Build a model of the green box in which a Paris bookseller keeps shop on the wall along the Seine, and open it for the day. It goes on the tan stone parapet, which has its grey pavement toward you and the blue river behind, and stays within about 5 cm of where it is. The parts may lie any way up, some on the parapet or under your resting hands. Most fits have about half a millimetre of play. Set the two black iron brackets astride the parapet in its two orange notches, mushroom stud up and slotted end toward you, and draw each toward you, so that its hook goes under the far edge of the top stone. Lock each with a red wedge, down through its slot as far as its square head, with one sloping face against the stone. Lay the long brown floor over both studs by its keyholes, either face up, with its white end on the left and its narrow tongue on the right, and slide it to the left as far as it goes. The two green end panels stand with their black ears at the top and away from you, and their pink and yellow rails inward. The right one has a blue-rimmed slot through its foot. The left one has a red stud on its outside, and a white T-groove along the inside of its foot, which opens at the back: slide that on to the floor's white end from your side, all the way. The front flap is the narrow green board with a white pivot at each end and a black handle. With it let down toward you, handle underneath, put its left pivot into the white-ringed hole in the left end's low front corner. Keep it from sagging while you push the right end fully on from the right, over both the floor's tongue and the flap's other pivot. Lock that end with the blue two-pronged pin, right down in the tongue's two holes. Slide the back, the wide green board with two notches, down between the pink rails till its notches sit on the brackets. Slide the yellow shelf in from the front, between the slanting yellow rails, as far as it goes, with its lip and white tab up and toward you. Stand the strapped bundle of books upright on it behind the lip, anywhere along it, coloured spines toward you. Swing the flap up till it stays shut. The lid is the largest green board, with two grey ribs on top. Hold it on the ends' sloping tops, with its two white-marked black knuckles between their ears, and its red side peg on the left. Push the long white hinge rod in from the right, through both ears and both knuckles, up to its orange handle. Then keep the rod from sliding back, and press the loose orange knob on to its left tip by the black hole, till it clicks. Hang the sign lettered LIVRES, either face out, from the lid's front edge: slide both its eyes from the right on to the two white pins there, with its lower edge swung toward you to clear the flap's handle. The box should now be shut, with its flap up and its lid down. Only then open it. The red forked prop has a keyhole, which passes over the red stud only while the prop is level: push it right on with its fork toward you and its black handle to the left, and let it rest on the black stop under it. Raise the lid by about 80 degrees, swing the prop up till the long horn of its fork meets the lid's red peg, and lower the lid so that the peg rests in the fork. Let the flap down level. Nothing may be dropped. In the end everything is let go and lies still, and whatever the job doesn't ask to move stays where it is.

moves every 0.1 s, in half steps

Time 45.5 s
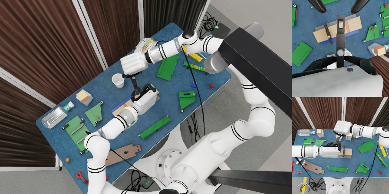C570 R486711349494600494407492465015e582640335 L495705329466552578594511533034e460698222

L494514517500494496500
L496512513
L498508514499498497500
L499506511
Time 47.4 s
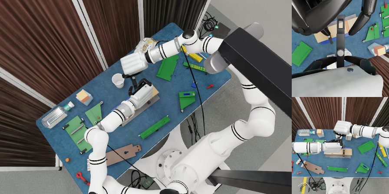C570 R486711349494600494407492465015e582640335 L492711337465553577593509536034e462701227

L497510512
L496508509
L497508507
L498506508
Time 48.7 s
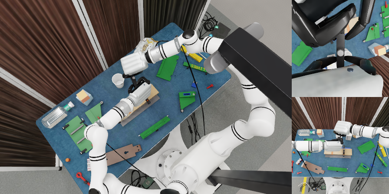C570 R487711350494600494407493465015e582640335 L490713339464553577593510536016e462701229

L504498500501500498485
L503498499501500498485
L504498500500500500490
L504498500500500500490
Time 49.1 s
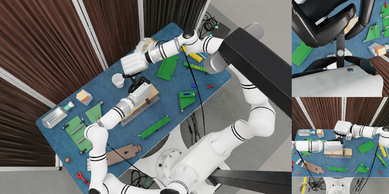C570 R487711350494600494407493465015e582640335 L490713339464553576593510536015e462701229

L503500499500502500490
L503498499
L504498500
L505500498
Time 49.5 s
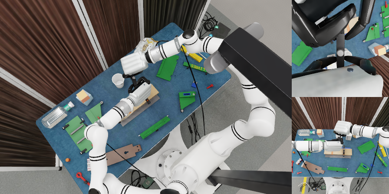C570 R487711350494600494406493465015e582640335 L490713339464553577593511536015e462701230

L504500497
L503498499
L504498500
L504500500
L503498499
R500500500500500500524 L503498499
R500500500500500500524 L504500500
R501500498500500500516 L505500498
R501500498500498500505 L496502500
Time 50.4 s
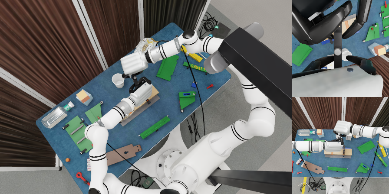C570 R487711350494600494406493465025e582640335 L491713339465553577593510535015e462701230

L496502500
L496502500
hold
hold
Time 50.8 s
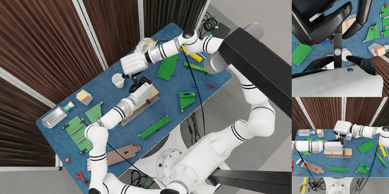C570 R486711349494600494407492465026e582640335 L491713339465553577593510535015e462701230

hold
hold
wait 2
R501494503
R501486503
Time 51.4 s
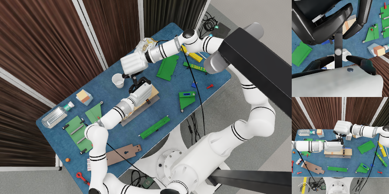C570 R487711349494600493407492465026e582640335 L491713339465553577593510535015e462701230

R501466503
R501448503
R517446506500502500500 L490508506497498501490
R535452510496506498500 L481516513496494503490
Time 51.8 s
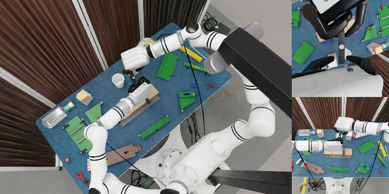C570 R489701350495599492406492467026e585636332 L489714340464554576592511537015e462701230

R556476513493510497500 L471530519493492505490
R566494514491512496500 L465538523491492509490
R563506512489512495500 L465536521491492509490
R562508514488512497500 L468538516491490509490
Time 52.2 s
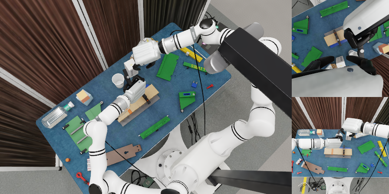C570 R501699353496599485404492475026e593632331 L482721343456556570589518542015e462700233

R567512512487514498500 L468546511489488510490
R573516515487516498500 L464552510488488512490
R545510508492510498500 L479530508492494507490
R544512510494510499500 L489530495492492507490
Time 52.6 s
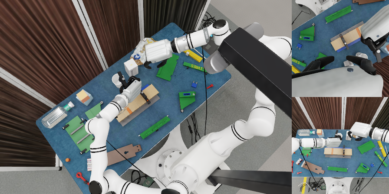C570 R513702355495598478402492484026e601630331 L476730345448559562585526547015e462699234

R557516510491514500500 L493542483489490510490
R573522515487518498500 L489554477489488515490
R545512508492512498500 L491532487493492510490
R543514507493512501500 L504528478494494508490
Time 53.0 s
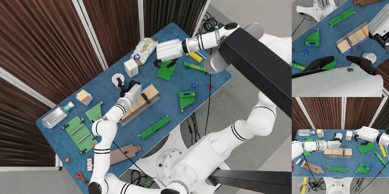C570 R523705357493596473401491494026e608629331 L475738341440560554579534551015e462699232

R554520508492514503500 L510534465491492509490
R569528513491520500500 L515548454489492513490
R541516506494512499500 L507526472496496509490
R541520506493512501500 L509520476496498509490
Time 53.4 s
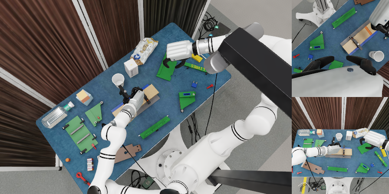C570 R534709359490594469401490504026e614628330 L477745334434559546574541553015e461700227

R553526510495516502500 L512524466494492508490
R563532512493520501500 L519530460493496510490e503516484
R539520506495514502500 L510518474497498507490e505516489
R531518504496510500500 L509510486
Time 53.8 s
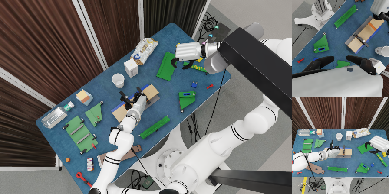C570 R543714361485593467402490515026e618629330 L479750328430558542570546554015e462702225

R530518503497510501500 L507506490
R531518506497510501500 L507508490497500501490
R525514503497508501500 L508506493
R518512504500506500500 L507504495
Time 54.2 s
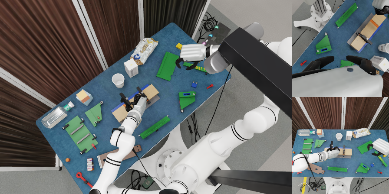C570 R548717362483593467403490520026e620630330 L479751326429558540570547554015e462702224

R514510502498506499500 L508502497
R514508502 L506504496499500502490
R514508502500504500500 L504504495
R514508502500506500500 L507504495
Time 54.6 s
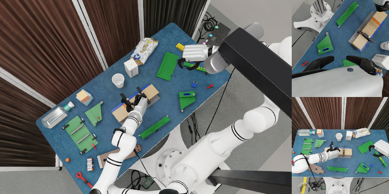C570 R551719362482592467403490524026e621630331 L480751326429558540569547554015e462703224

R513508500 L504504495
R508504502 L504502497
L504502497
L504500500
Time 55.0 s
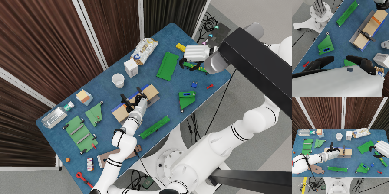C570 R552719363481592466404490526026e621631331 L480752325429558540569547554015e462703224

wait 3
R511512501500504500500 L493504510501500498490
R522522504501510498500 L483510521504500495490
R539538506500518496500 L467518537507498490490
R548548507500520496500 L458526546510498485490
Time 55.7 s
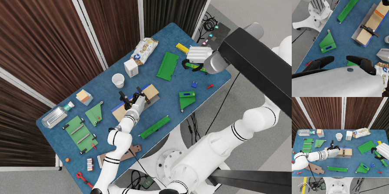C570 R558725364481593470406491533026e622632332 L476754331431558544572544554015e463705225

R542542505498518495500 L460522538509496486490
R542540505500518496500 L471522533510494483490
R546546506502520496500 L473528534513498482490
R553552505498524495500 L467534533512496479490
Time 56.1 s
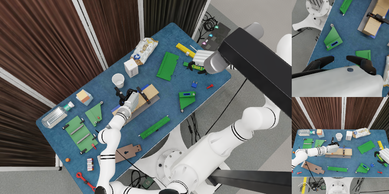C570 R567734366480595474411494545026e624636335 L470759338437560549575532558015e467711226

R550550506497522496500 L482536514513494477490
R550550506500522496500 L502538496516496476490
R550550506500522496500 L508540488514498476490
R548550505499522497500 L513538477512496479490
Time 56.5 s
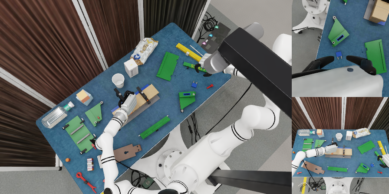C570 R577744368480596478418496558026e626643341 L469767338444562555578516561015e474721224

R552552507502522496500 L524534469511498481490
R550550506500522496500 L528536465510500483490
R548548507500522496500 L519530474509498486490
R547548509502522496500 L512530479504496491490
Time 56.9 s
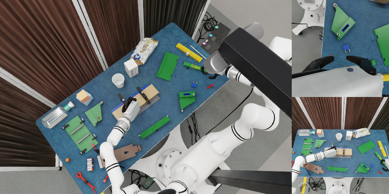C570 R588755370481597482428498569026e629654346 L474773333450563559579505561015e481728220

R549550508502522496500 L510526483503498493490
R549550508502522496500 L505520489e500500491
R549550508502522496500 L500514496e491494496
R547548509503520495500 L495512497
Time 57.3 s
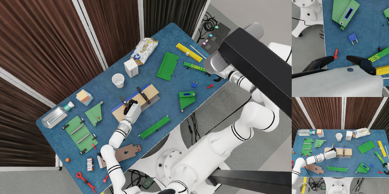C570 R598765371482597487439500580026e633665348 L476777331451563560579502562015e482729218

R528528507502512496500 L494508499
R522522506501510498500 L496502500
R525524508503512499500
R529528505501512498500
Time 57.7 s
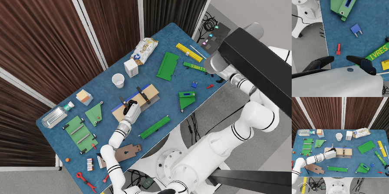C570 R604771372483598489446500584026e635672349 L476777331451563560579502562015e482729218

R522522506501510498500 Le487488496
R517516506501508498500 Le485488495
R512512503 L495502497
R510510503501504498500
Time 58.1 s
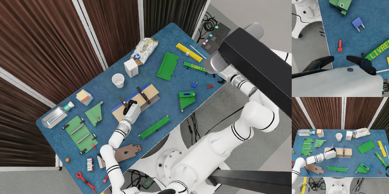C570 R607774373484598490450500587026e636675348 L475777331451563560579502562015e481728218

R508510502
R508510502500504500500
R510510503502506501500
R510508503
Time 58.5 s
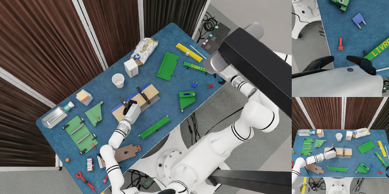C570 R610776373484598491453500588026e637678348 L475777331451564560579502562015e480727218

R505506503 Le488490497
Le488490497
hold
hold
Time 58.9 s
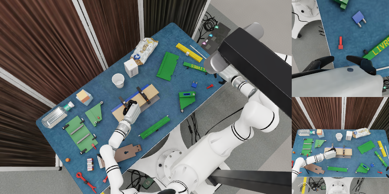C570 R610776374484598492453500588026e637679348 L475777331451563560579502562015e479726218

hold
hold
hold
hold
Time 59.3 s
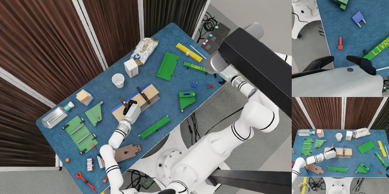C570 R610776374484598492453500588026e637679348 L475777331451564560579502562015e479726218

hold
L500500500501498507490
L500500500502498514490
L499502497505498522490
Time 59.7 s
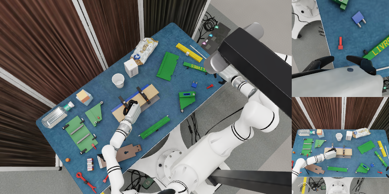C570 R610776374484598492453500588026e637679348 L475777331446559560578507563015e480727216

L496504498507498528490
L501508498505498518490
L503508499503498508490
L503508499e496498498
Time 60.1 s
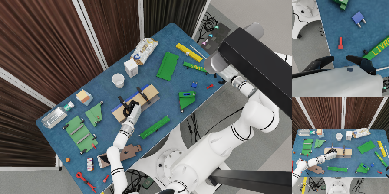C570 R610776374484598492453500588026e637679348 L474778331439550562576514564015e482728214

L503512499e493494501
L500500500500500500490
L500500500
hold
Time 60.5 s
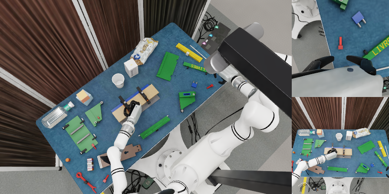C570 R610777374484598492453500588026e637679348 L475778331439550562576513564015e481728214

hold
hold
hold
hold
L500500500
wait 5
L498498499498502499490
L496498498496502500490
L495500497
L495504497496502503490
